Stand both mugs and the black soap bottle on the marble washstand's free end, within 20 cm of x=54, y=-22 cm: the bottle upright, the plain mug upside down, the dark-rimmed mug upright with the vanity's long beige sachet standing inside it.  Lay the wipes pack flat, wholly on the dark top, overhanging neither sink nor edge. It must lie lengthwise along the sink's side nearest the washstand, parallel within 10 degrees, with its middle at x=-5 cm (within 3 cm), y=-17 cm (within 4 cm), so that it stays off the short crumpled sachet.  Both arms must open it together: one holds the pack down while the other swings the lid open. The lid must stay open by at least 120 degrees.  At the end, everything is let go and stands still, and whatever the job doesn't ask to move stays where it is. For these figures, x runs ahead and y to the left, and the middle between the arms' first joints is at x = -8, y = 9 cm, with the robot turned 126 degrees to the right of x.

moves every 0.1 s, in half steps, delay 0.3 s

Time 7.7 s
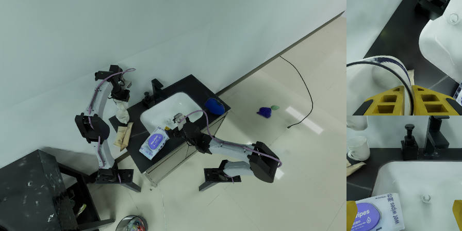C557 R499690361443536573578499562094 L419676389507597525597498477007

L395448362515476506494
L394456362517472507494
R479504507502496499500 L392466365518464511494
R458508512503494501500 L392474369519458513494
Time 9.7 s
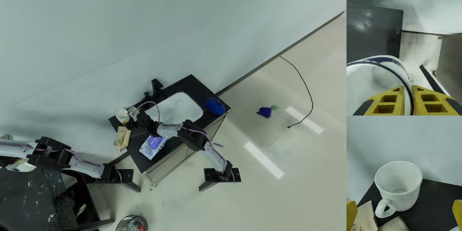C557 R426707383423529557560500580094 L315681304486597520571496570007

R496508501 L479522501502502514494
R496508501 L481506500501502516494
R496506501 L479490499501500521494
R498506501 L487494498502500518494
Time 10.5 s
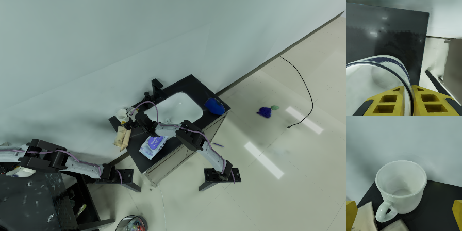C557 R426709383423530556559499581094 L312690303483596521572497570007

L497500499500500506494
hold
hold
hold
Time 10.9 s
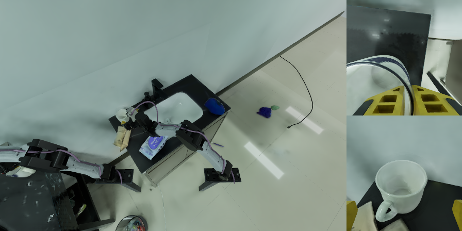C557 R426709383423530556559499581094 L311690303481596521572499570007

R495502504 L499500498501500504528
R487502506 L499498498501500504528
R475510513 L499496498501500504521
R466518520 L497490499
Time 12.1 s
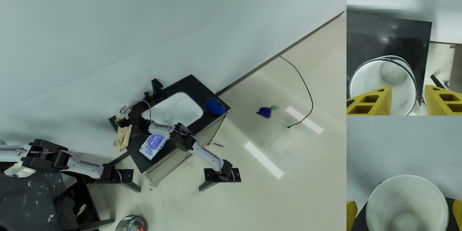C557 R410716391422527556559500581094 L309678302472594521571505570033

R506512506 L516492497503498489500
R507506508 L512516498501500485500
R504504507 L506522498500500487500
R505504509 L502518499501500489500
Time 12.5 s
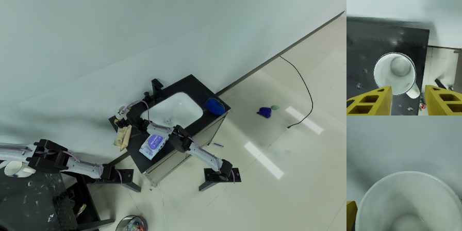C557 R409718392422529556558500581094 L312668302469593522571507570033

R504504505 L500514500499500492500
R504502505 L498514501500500494500
R503502503 L497512499
R503502503 L498506501
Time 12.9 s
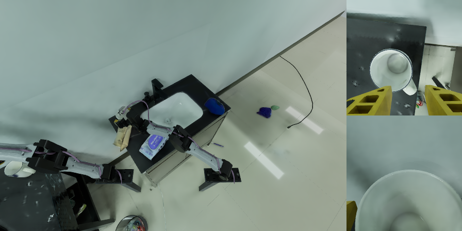C557 R409719392422530555558499582094 L312669302472593522571505570033

R503502503
R503502503
R503502503
hold
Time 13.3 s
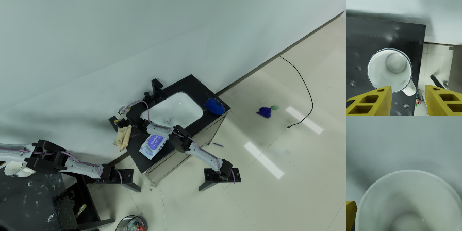C557 R409719392422530555558500582094 L312670302474594522571504570033

hold
hold
hold
R500502500500500500467
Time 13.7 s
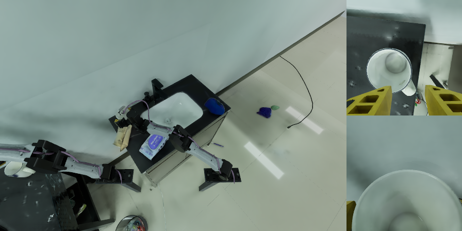C557 R410719392422530555558500581094 L312671302474594522571504570033

R500502500500500500467
R499502498499500498480
R499502498499500498480
R499502498500500500480
L518498515504506505500
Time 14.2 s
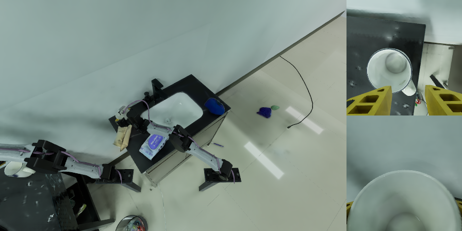C557 R410719392422530555558500582082 L312671302474594522571504570033

L536498532508514510500
L574494566516530524511
L600474598524544541511
R499496498 L617460624533558554515
R500488500 L612454634537568561509
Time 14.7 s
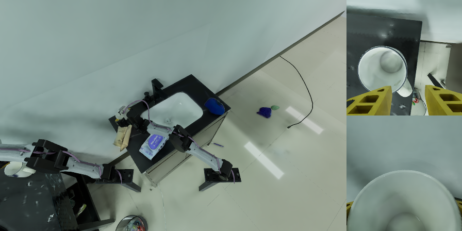C557 R410719392422530555558500582082 L320675306477594527575500566041

R504468499 L606468631541574560513
R507448496 L605480632542578556508
R518420490498502501490 L603486628542580551512
R529394484497502503490 L607482627543584549508
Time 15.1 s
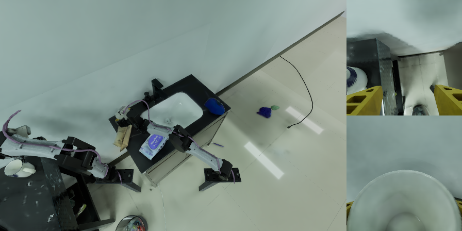C557 R410719392422530555558500582082 L342672325469581550591511539058

R550378479485508518490 L608482622545584548511
R566364478474516536490 L612484617547584546507
R583356477460524557490 L619486610548584543511
R591348483453532574490 L622484603549584541508
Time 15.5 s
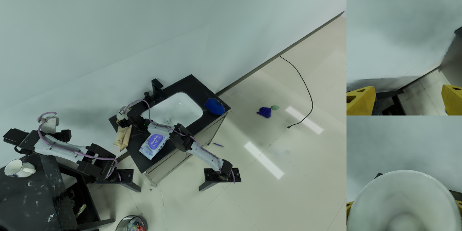C557 R416718389425539554559503581083 L360674343482564575597525502072

R594340490451538588490 L629484590550584538512
R593334495450542597490 L635486578554584537508
R591328495452544602490 L642490561556584534510
R589322496452544604490 L647490549557584532506
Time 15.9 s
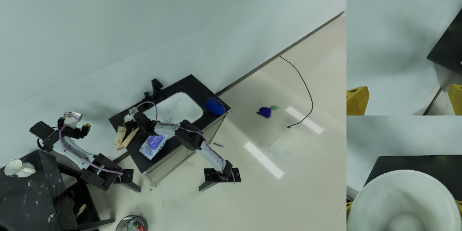C557 R432718382428544553568529568083 L378675357506549587588539472084

R589322494454544608490 L652490532560584529500
R589326496454542608490 L654490521561582526500
R594334496454542608490 L655494504564582523500
R596346496454542608490 L655492491566582522500
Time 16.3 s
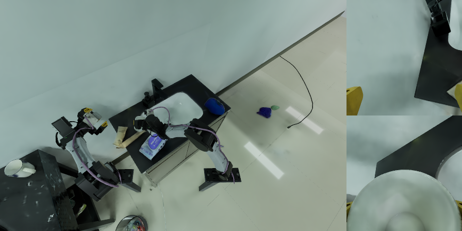C557 R449713377429541557567565536083 L401678366540532586565556448094

R595354494455540605490 L651496478567580518500
R592360493457538605490 L649500468566580514500
R573368497467532593490 L644506457564578510500
R556374503478528581490 L640504452566576508500
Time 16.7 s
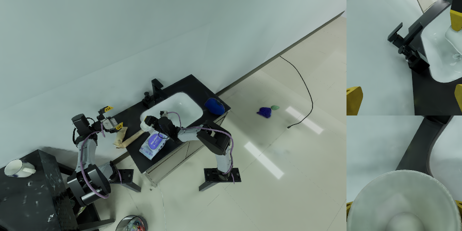C557 R466707373430535562544590499083 L426681367573517567536574443094

R528382508493518563490 L610498457559562506500
R512392511504512549490 L583494464554546503500
R502398512511508539490 L544488475540526501500
R502402512513506534490 L520490483528512501500
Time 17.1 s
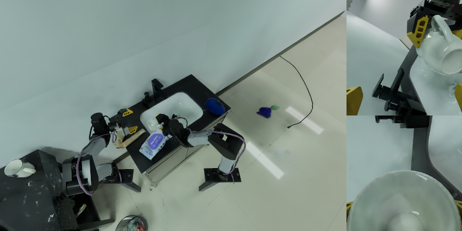C557 R477702371431529566516595475083 L451685360595506531510588453094

R502404512516506530490 L508492485517506501500
R502406512516506529490 L504496488511502501500
R502412512517506526490 L503500489506502500500
R499432509513504521490 L503500489
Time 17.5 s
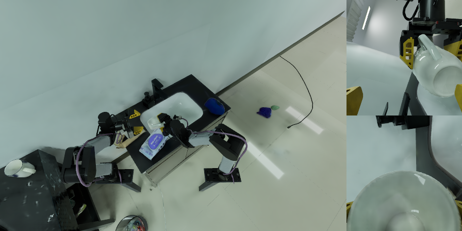C557 R477700371431526567510596473083 L455684359597503525506593463094

R498458507509502514490 L503502491
R497482503504500505490 L502500493
R496494501 L501498496
R496498501
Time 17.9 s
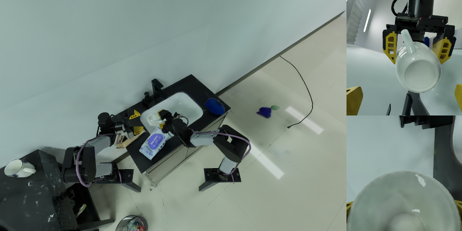C557 R477690372430515570500598479083 L455684359597503524506593465094

R496500501
R496498501
R496498501
R496498501
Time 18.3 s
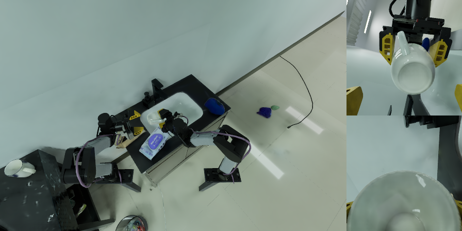C557 R477690373430515570500598479083 L455684358597502524506594466094

hold
R498504501
R499506498
R499506498
R499508498
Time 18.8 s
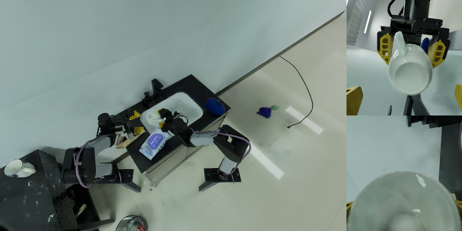C557 R477689373430514570499598480083 L455684358597502524506594466094

R499506498 L507504502
R499506498 L512506504
R499506498 L527510510
L538514519
L548516531
L553514539500492500500
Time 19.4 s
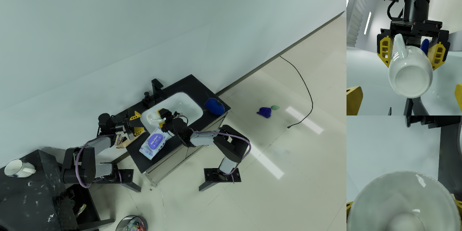C557 R477689373430515570499598479083 L457684357598502522505594467094

L553508546502490499500
L553498552506490500500
L542490551508490499500
L534488546508490497500
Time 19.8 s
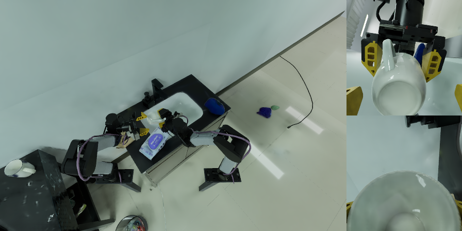C557 R477689373430515570500598479083 L466689358598504519504592462094

L520492534506490498500
L509490527504492499500
L503488522504492499500
L504488520504494499500
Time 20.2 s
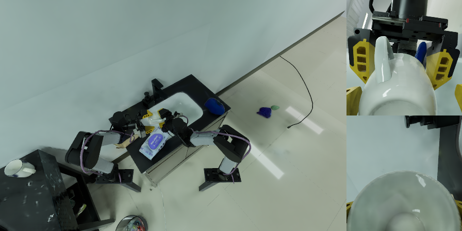C557 R477690373431515570500598479083 L472689363598504521504593464094

L504490518504494499500
L503490516
L502492514
L501494510
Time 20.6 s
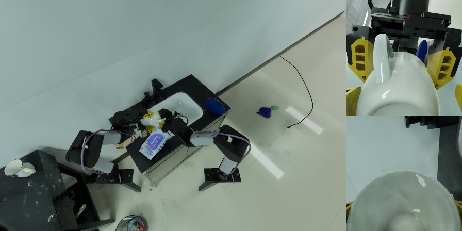C557 R477690373431515570500598479083 L472689364597504522505593465094

L501498504
hold
hold
hold
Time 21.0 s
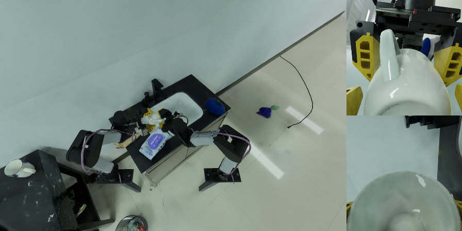C557 R477690373431515570500598479083 L472688365597503524506594466094

L500502500500502500463
L500502500500502500463
L500502500500502500479
L500502500498500501482
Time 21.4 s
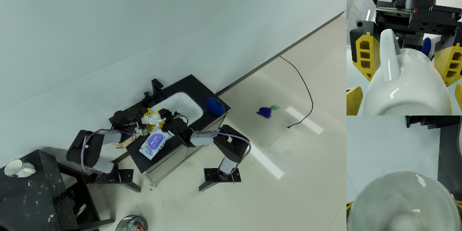C557 R477689373431515570500598479083 L472687365597503524506594466077

L500502500498500501482
L500502500498500501482
R500500500
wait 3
R500500500500500500514
R500500500500500500513
R500500500500500500511
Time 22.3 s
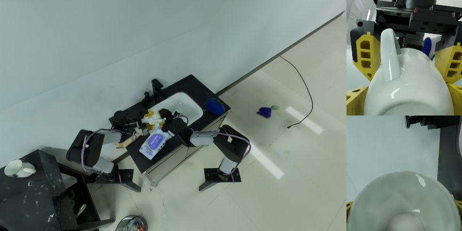C557 R477689373431515570500598479083 L472687366597502524506594466076

R500506500
R510504491
R519502481
R542498461
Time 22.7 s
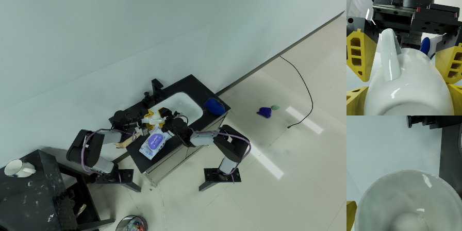C557 R477689373430514570499598480094 L472688366597503524506593465076

R559494443 L499496498
R565492434501500489500 L478484497497492499490
R562494438504498482500 L454476496489484497490
R554516453512494454500 L410454490474468498490
R549542463518492427500 L374440487463452495490
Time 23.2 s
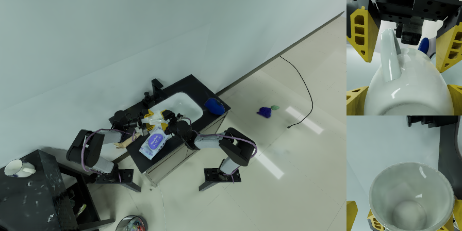C557 R485684365428509569496598483094 L471688365597504525506592462076

R540564468522486402500 L351438482449440494490
R536578469524480389500 L346454479438436491490
R534576470527472384500 L348480481426432486490
R536568469529466383500 L351482482424430481490
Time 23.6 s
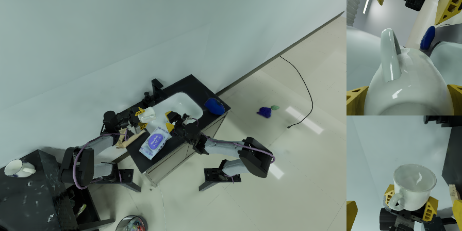C557 R491679360428512569511599495094 L454677365589505545517589458076

R541568465529458385500 L358484477431428474490
R545570464528454386500 L362486472436426473490
R551572462526450388500 L367488468441426469490
R555570461524446389500 L370486469448424469490
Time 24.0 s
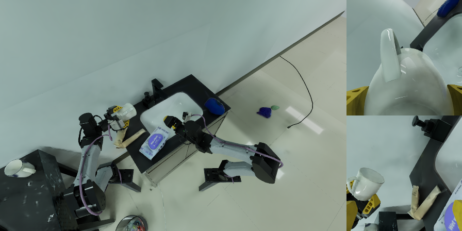C557 R493681357430532564552584516094 L427670364564518575543572446076

R558566458524440393500 L373484466456424468490
R560562457522436396500 L374488464460422467490
R559560455520432401500 L376490455463420466490
R561564455514430403500 L377486448467418464490
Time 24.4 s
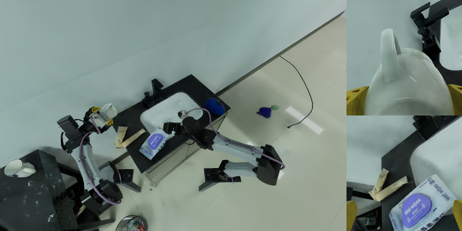C557 R496684354435552556576550543094 L404667360531533589574550456076

R558564458508440415500 L382486436470418466490
R554562459503450427500 L385488426474416466490
R548554465497466446500 L393492413476416466490
R539544472494478462500 L400496407478416465490
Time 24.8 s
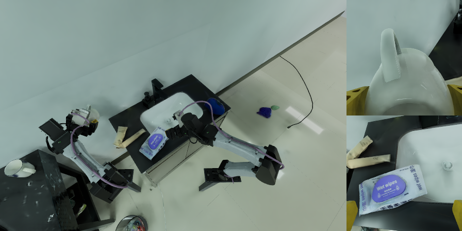C557 R500686351442567546571513569094 L382666353498548588595529487075

R532534477491488473500 L409498397482414466490
R529528480491494478500 L417500390485414467490
R528526482489496480500 L427504381487412466490
R528526482490498482500 L434504376487412466490
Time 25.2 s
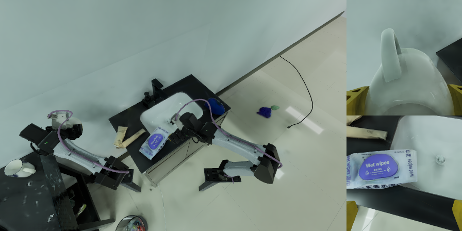C557 R503690348447574541562500579094 L362667336467564570593511534075

R525524486489500485500 L441508372489412468490
R521522487489500487500 L446512368489412468490
R518516490492500490500 L450516363492412469490
R512510492496500493500 L452518360492410469490
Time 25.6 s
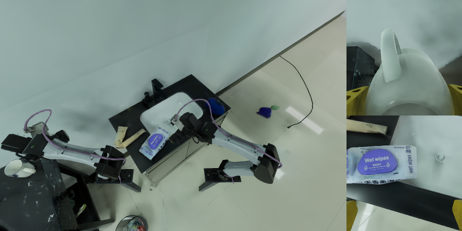C557 R504691348449577539561499579094 L352669319454575548573500569075

R506506494 L450524354492410469490
L449528352492410469490
L447534345492412469490
L448538342492414469490
